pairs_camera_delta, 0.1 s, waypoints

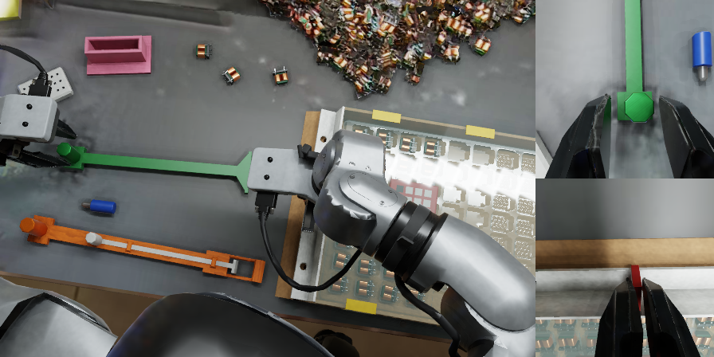R 57 24 697, -13 22 97, 17 -96 24, 6. L -257 -38 710, 58 26 77, -11 97 -24, 33. Camera 724, 0 -23 -97

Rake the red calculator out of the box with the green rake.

R: position x=+0 y=+1 z=-1 rotation rx=+1.8 ry=-10.6 rz=+2.9 grip=-6 | L: position x=+1 y=+2 z=+9 rotation rx=-0.1 ry=-0.8 rz=-0.3 grip=-4
